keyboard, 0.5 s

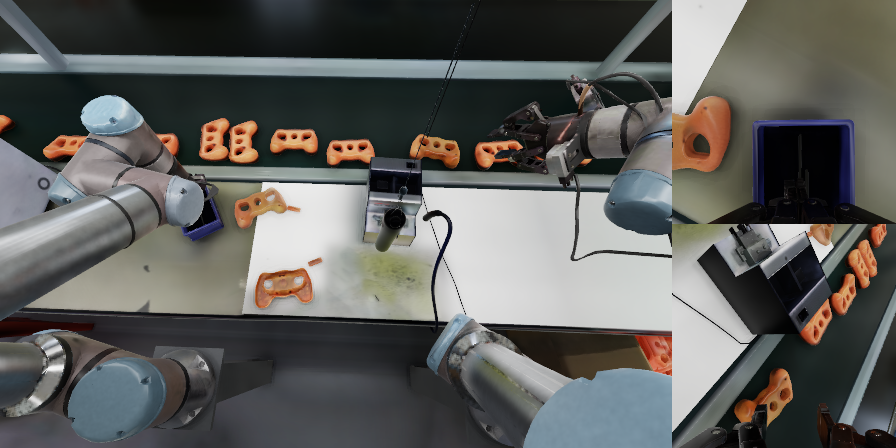R 330 514 404, -45 74 49, -50 -67 55, 44. L -377 680 357, 0 100 0, -90 0 -44, 2. Camera 757, -2 92 40, 100 2 0

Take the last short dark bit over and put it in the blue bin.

R> a26 f19 w37 k12 e5 x1 L> x2
